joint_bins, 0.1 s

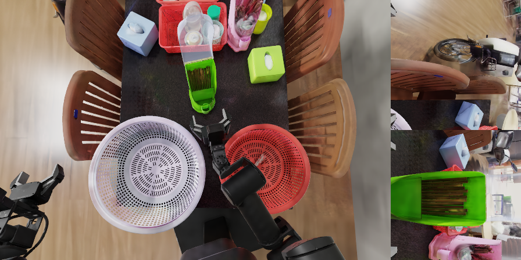R joints 21 -1 14 -131 -5 36 -24, 428 -164 202, 92 -12 -38, -13 -99 0, 105. L joints 12 37 37 -136 54 76 -2, 422 397 308, 80 -11 -59, -13 -99 1, 107. Camera 288 -104 937, 12 1 -99, -34 -94 -5

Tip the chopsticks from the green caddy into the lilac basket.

128 128 128 128 128 128 128 254 128 128 128 128 128 128 128 255
